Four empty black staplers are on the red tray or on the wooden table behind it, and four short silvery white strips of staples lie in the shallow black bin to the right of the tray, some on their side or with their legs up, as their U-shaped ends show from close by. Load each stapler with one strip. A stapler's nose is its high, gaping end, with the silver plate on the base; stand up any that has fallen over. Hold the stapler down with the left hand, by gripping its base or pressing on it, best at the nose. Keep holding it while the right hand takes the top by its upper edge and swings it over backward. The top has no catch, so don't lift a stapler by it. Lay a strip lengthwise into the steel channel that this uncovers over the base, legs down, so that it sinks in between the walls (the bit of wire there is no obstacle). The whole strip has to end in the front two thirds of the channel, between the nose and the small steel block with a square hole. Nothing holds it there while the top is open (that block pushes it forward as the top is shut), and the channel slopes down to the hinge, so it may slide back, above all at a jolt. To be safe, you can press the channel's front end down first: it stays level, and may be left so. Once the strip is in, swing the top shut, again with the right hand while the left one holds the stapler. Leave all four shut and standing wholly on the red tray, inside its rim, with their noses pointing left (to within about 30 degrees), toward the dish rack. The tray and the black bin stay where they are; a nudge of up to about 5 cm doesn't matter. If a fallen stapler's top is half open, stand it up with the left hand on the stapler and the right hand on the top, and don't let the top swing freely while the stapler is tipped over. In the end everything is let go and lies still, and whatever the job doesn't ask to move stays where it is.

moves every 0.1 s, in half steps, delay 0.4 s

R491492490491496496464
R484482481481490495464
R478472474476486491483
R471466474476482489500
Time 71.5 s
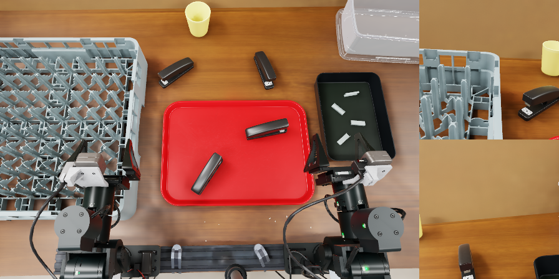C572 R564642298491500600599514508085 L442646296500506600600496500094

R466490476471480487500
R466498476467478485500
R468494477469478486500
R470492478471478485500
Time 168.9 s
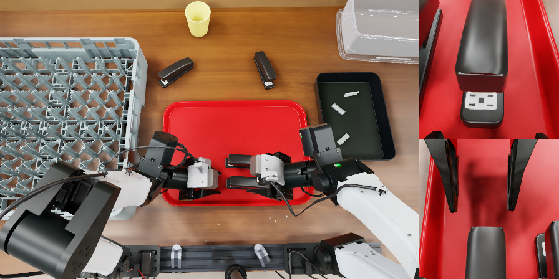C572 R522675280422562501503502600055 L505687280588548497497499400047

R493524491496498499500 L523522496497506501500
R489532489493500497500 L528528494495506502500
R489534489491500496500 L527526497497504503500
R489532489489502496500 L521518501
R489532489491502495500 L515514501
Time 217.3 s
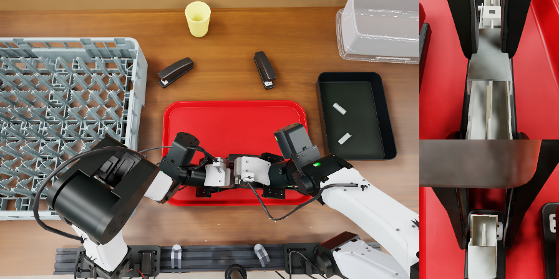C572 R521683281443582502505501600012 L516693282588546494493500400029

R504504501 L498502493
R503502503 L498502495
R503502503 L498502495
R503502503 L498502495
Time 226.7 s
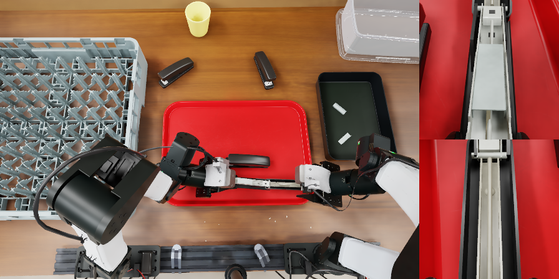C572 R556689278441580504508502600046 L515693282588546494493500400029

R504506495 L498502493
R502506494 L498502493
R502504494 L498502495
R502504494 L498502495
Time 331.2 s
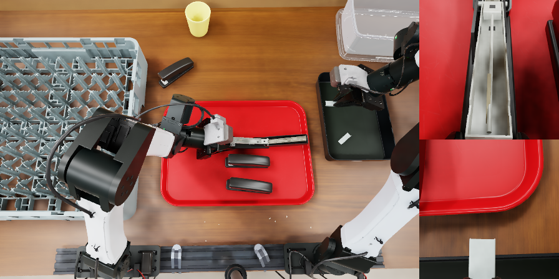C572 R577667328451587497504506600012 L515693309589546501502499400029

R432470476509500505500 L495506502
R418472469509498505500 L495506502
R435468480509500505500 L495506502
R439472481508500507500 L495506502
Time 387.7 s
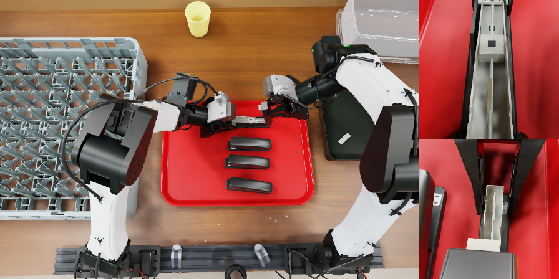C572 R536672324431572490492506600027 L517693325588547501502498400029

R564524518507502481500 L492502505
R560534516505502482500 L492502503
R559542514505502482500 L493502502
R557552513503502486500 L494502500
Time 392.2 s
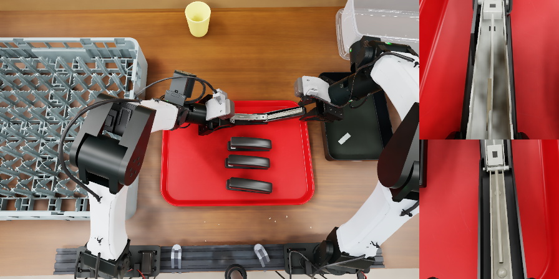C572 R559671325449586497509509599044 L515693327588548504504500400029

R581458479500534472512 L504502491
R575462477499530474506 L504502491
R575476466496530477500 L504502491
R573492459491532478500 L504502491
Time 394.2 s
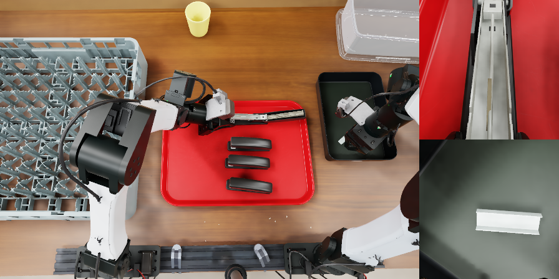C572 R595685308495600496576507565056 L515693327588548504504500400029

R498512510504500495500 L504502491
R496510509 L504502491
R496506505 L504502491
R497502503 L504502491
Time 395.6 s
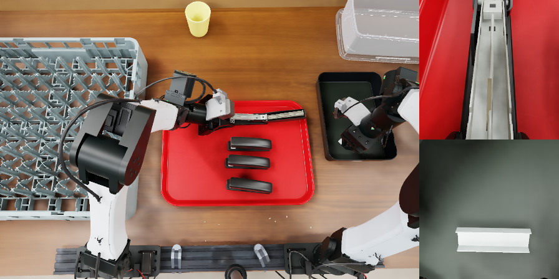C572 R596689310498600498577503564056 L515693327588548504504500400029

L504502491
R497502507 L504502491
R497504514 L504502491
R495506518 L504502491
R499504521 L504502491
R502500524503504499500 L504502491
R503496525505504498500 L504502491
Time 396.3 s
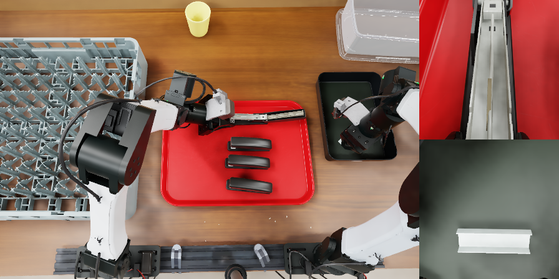C572 R595690310498600496577504564056 L515693327588548504504500400029

R505500521505502498500 L504502491
R506504519 L504502491
R505508515 L504502491
R504510512 L504502491
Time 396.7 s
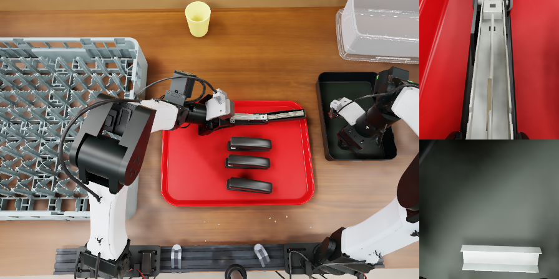C572 R594691311498600495578504563056 L515693327588548504504500400029

R503506510 L504502491
R502502505 L504502491
L504502491
L504502491
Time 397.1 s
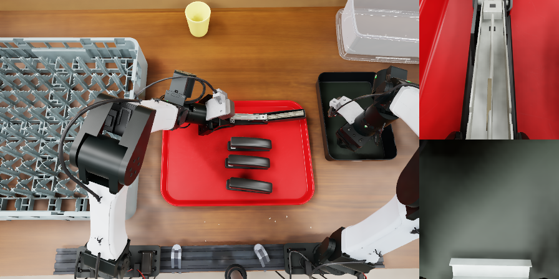C572 R594693312499600497578503563056 L515693327588548504504500400029

L504502491
R500500504 L504502491
L504502491
L504502491
L504502491
R501498503 L504502491
L504502491
L504502491
R501498503 L504502491
R501502503 L504502491
R501508503 L504502491
R500510500 L504502491
R499510497 L504502491
R498506495 L504502491
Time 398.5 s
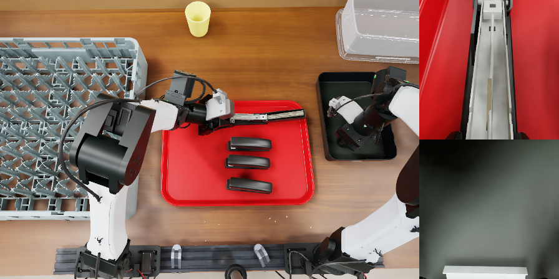C572 R595693313499600497578502563056 L515693327588548504504500400029

R498506495 L504502491
R498504493497502501479 L504502491
R498504495497500501479 L504502491
R498502495499500502490 L504502491
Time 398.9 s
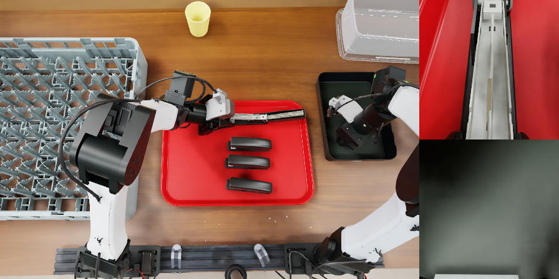C572 R595694314499600498578502563056 L515693327588548504504500400029

R498502495 L504502491
R498502495 L504502491
R500502494 L504502491
R504482495493502495506 L504502491
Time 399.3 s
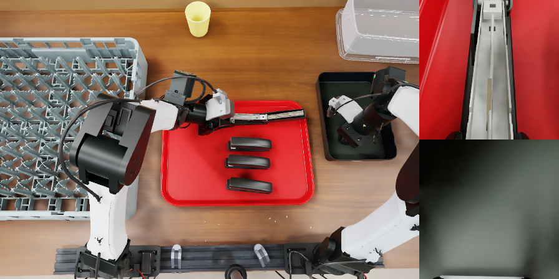C572 R595694314499600498578502563039 L515693327588548504504500400029

R505460498489504494500 L504502489
R520446514482506485500 L504502491
R537438538481508476500 L504502491
R551458545477510470500 L504502491
R560478544473512469500 L504502491
R560500540473512469500 L504502491
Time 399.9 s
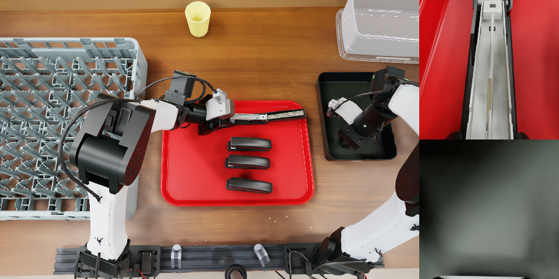C572 R595689312501599488579507561039 L515693327588548504504500400029

R553512535477512470500 L504502491
R543512529483508472500 L504502491
R532512523490506477500 L504502491
R523510517494504483500 L504502491
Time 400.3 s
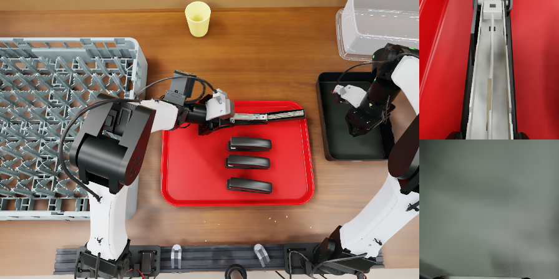C572 R602686317511595472582508557039 L515693327588548504504500400029

R517508513496504488500 L504502491
R513508511495504490500 L504502491
R511504511497502490500 L504502491
R509504510498500493500 L504502491
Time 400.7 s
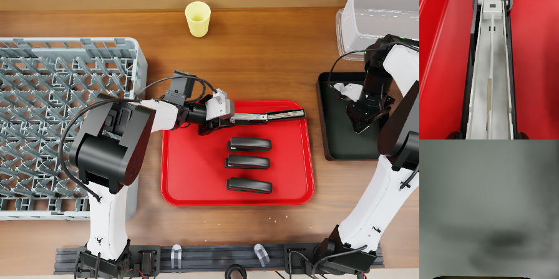C572 R606691320519591462584504554039 L515693327588548504504500400029

R507502509 L504502491
R505502508 L504502491
R505502510 L504502491
R505502510 L504502491
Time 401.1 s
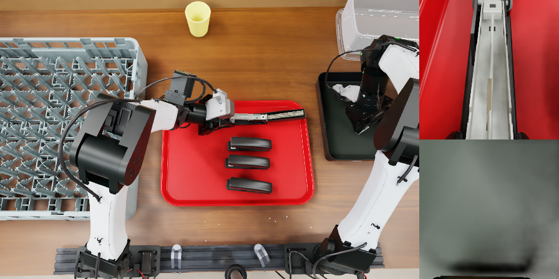C572 R607693320521589459585504552039 L515693327588548504504500400029

R505502510 L504502491
R505502510 L504502491
R505502510 L504502491
R502502507503500499514 L504502491
R500502504503500499511 L504502491
R499500502500500500505 L504502491
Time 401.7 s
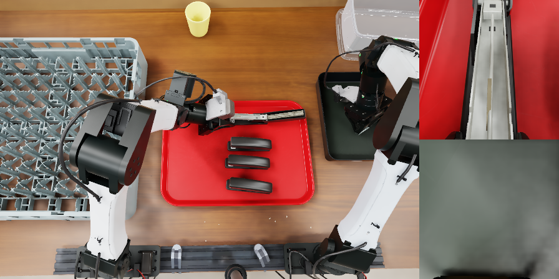C572 R608693320522588459585503553039 L515693327588548504504500400029

L504502491
L504502489
L504502489
L504502491
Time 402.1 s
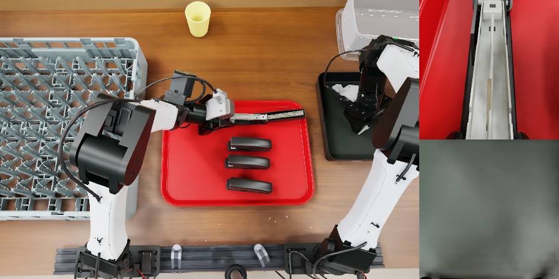C572 R608694321523589460585502553050 L515693327588548504504500400029

L504502491
L504502491
L504502491
L504502489
L504502491
L504502491
L504502491
L504502491
L504502491
L504502491
L504502491
L504502491
L504502489
L504502491
R500500500500500500485 L504502489
R500500500500500500485 L504502491
R500500500500500500493 L504502489
L504502491
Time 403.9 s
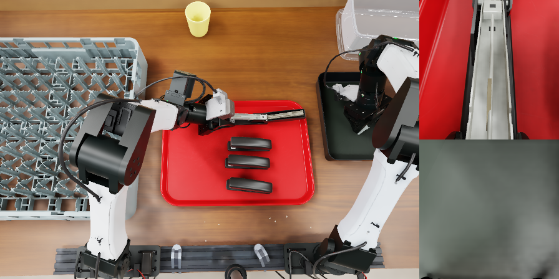C572 R608694321523589460585502553050 L515693327588548504504500400029

L504502491
L504502491
R500486500506504500506 L504502491
R499470502513506501500 L504502489
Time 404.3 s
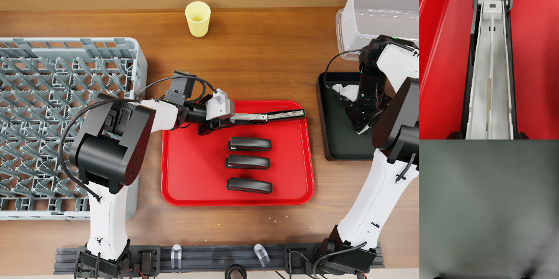C572 R608694321523589461585501552039 L515693327588548504504500400029

R497466503526510504500 L504502491
R495460507540516507500 L504502491
R493456508548520510500 L504502491
R496454505550522510500 L504502489
R497458501549524512500 L504502489
R495460502547524511500 L504502489
R492464505547524511500 L504502491
R489466507547524511500 L504502491
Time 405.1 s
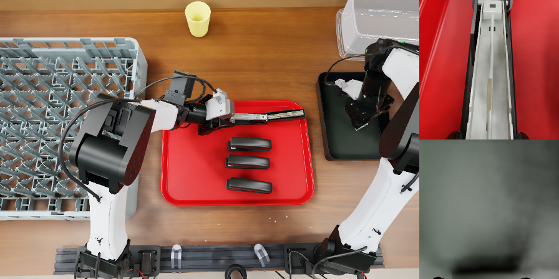C572 R606691324519596479588493547039 L515693327588548504504500400029

R489470507549524512500 L504502489
R489472507548524514500 L504502489
R489474507546524513500 L504502489
R489476507546524513500 L504502489
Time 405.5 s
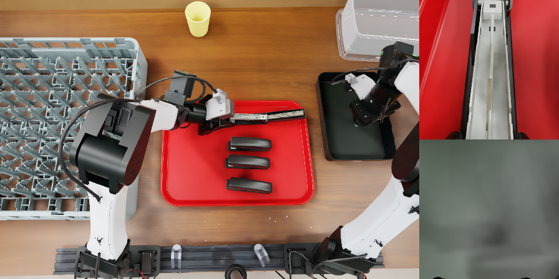C572 R605689326514599502593486535039 L515693327588548504504500400029

R487478506546524513500 L504502491
R488480504546524515500 L504502491
R490482505546524515500 L504502491
R492486503546524515500 L504502489
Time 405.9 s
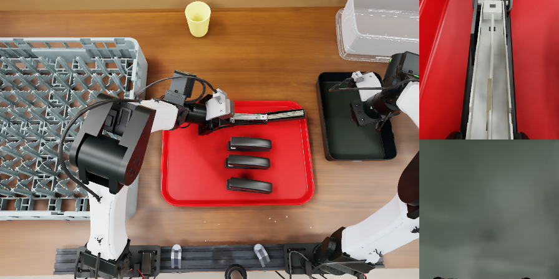C572 R603688330511596526596483522039 L515693327588548504504500400029

R492488499543522516500 L504502489
R493492495539522515500 L504502489
R495492496537520514500 L504502491
R498492495537520514500 L504502489
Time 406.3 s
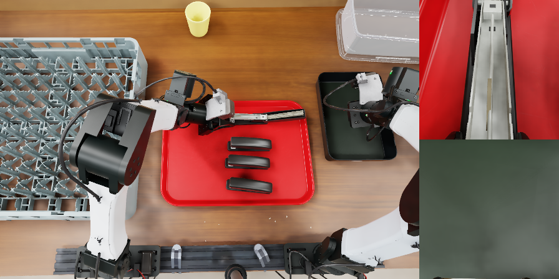C572 R602688333511587549598483508039 L515693327588548504504500400029

R498494495536518513500 L504502489
R499500491531518514500 L504502489
R500508489529518515500 L504502489
R499518485525518514500 L504502489
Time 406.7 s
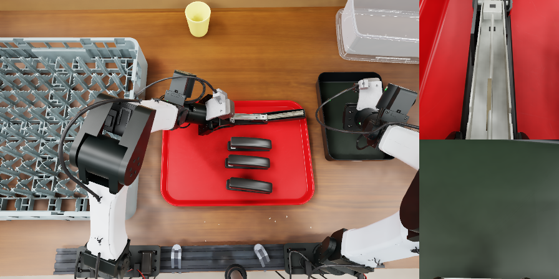C572 R600689335512574566599487497039 L515693327588548504504500400029

R498522482522516515500 L504502491
R497520484522516515500 L504502489
R497520484517514513500 L504502489
R499524485511512511500 L504502489
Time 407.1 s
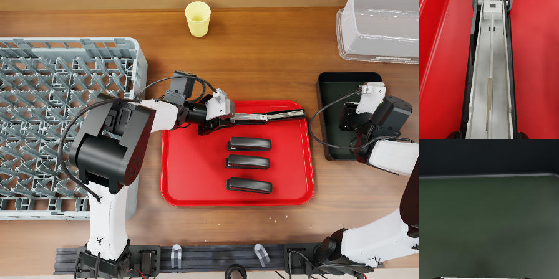C572 R600688337515559579599492487039 L515693327588548504504500400029

R501522485508510507500 L504502489
R501518485504508506500 L504502489
R499514485500506504500 L504502489
R501508487 L504502489
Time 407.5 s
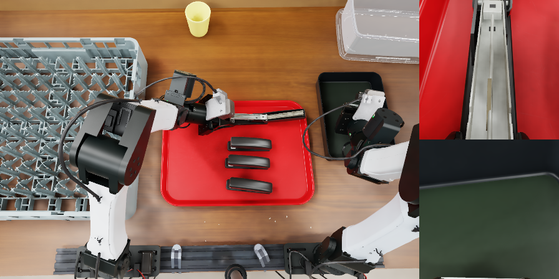C572 R600691337518550585598499480039 L515693327588548504504500400029

R499512487 L504502489
R499512487 L504502489
R499510485 L504502489
R499510485 L504502489
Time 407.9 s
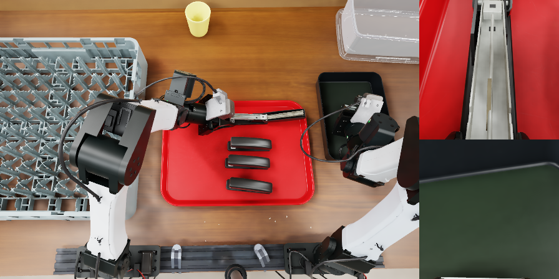C572 R600692337518548586598500479039 L515693327588548504504500400029

R499510485 L504502489
R499510485 L504502489
R499510485 L504502489
R499510485 L504502489
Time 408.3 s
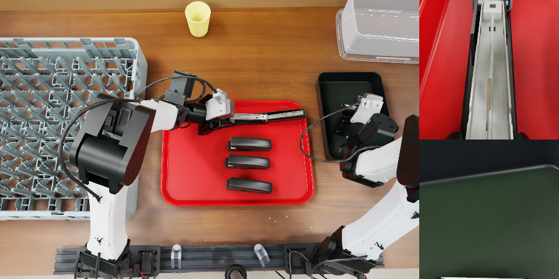C572 R600692337518547586598500479039 L515693327588548504504500400029

R499510487 L504502491
R500510489 L504502489
R500506494 L504502489
R500506494 L504502489
R500504494 L504502489
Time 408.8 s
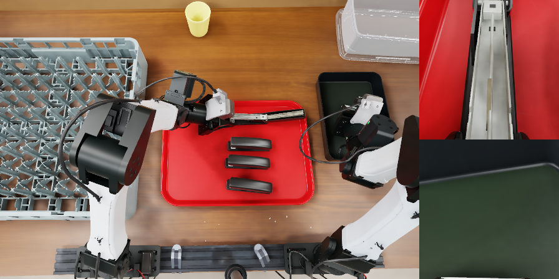C572 R600692337519547586598501479039 L515693327588548504504500400029

R502504494 L504502489
R501502496 L504502489
L504502489
L504502489
L504502489
L504502489
R501502498500500500514 L504502489
R500502500500500500513 L504502489
R500498504501498498507 L504502489
R502496505 L504502489
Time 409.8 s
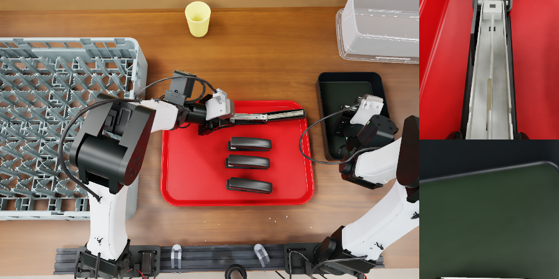C572 R600693336519548586598501478042 L515693327588548504504500400029

R502496505 L504502489
R499498504 L504502489
R499498504 L504502489
L504502489
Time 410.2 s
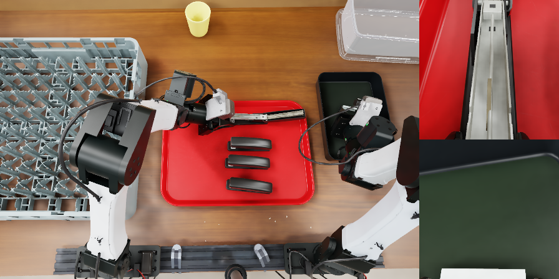C572 R600693335519548585598501478051 L515693327588548504504500400029

R503470514 L504502489
R505440526503498497500 L504502489
R505440526498498499500 L504502489
R508446529496500499500 L504502489
R513446535494500498500 L504502489
R514446537494500498500 L504502489
R513446539493500497500 L504502489
R513446539493500497500 L504502489
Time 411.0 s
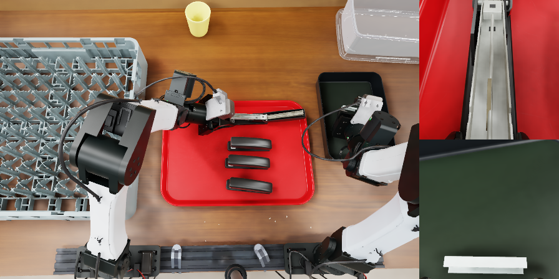C572 R599693334517560579598502478051 L515693327588548504504500400029

R513446539490500498500 L504502489
R512444541490500498500 L504502489
R512444543490498498500 L504502489
R512444543490498498500 L504502489
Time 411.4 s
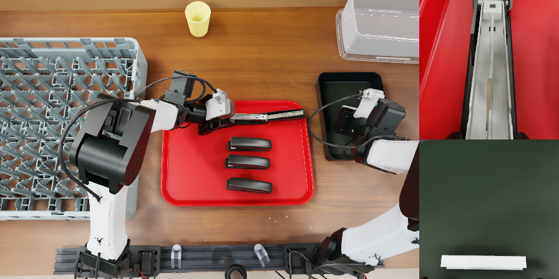C572 R599694333514573567597503478051 L515693327588548504504500400029

R512446547488498498500 L504502489
R514446554488498498500 L504502489
R514454554488496498500 L504502489
R512460552485496499500 L504502489
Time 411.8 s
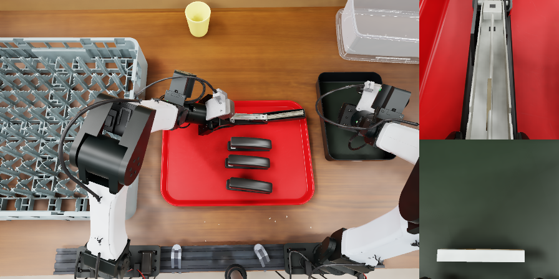C572 R599693332510585551597503476051 L515693327588548504504500400029

R511462549485496501500 L504502489
R511464549483496500500 L504502489
R509468540485498501500 L504502489
R506474534487498499500 L504502489
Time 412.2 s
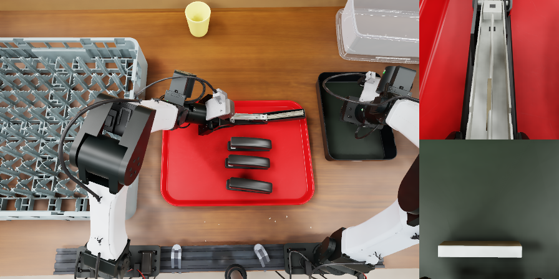C572 R599692332505594532597503476051 L515693327588548504505500400029

R506476530492498499500 L504502489
R507476537 L504502489
R507476537503498497500 L504502489
R506476530499498497500 L504502489
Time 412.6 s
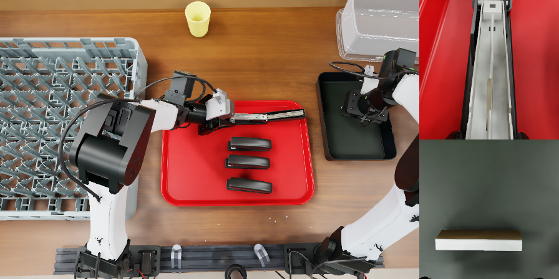C572 R599691330500600510597502476051 L515693327588548504505500400029

R504478529496498499500 L504502489
R504480529496498499500 L504502489
R504480534501498498500 L504502489
R509480540510498495500 L504502489
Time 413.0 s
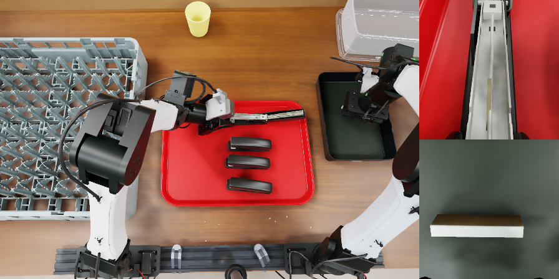C572 R599691328498600501597502476051 L515693327588548504505500400029

R507480543515498495500 L504502489
R507480543515498495500 L504502489
R507480543515498495500 L504502489
R508480541515498495500 L504502489
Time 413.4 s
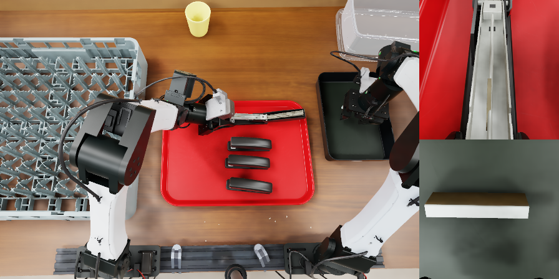C572 R598691326496600492597502476051 L515693327588548504505500400029

R505484532512498496500 L504502489
R504490519508500497500 L504502489
R501492513 L504502489
R502494507 L504502489
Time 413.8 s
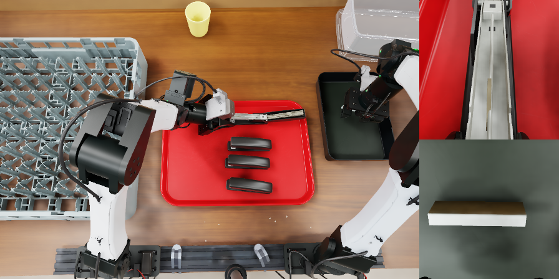C572 R599690329497600495597501477051 L515693327588548504505500400029

R502494505 L504502489
R501496503 L504502489
R501496503 L504502489
R501496503 L504502489
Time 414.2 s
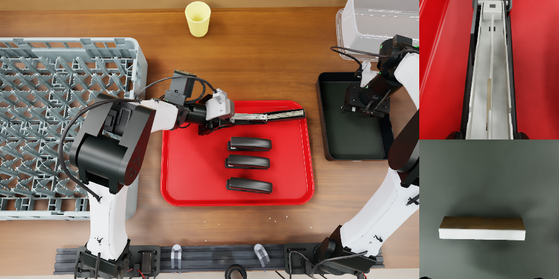C572 R599689331498600497597501477051 L515693327588548504505500400029

L504502489
L504502489
L504502489
L504502489
R502500511502500501505 L504502489
R505504521502500501505 L504502489
R504506519 L504502489
R501518509 L504502489
R499526504492502503500 L504502489
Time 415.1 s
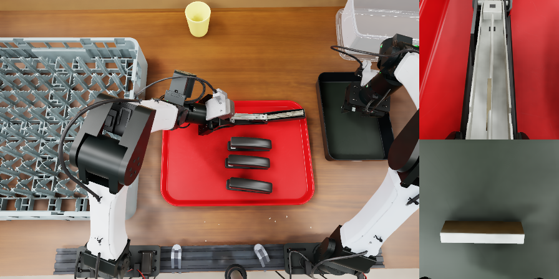C572 R599688332499600499597501477055 L515693327588548504505500400029

R497526503492504503500 L504502489
R497524501492504503500 L504502489
R495526496492502503500 L504502489
R494532493492500503500 L504502489
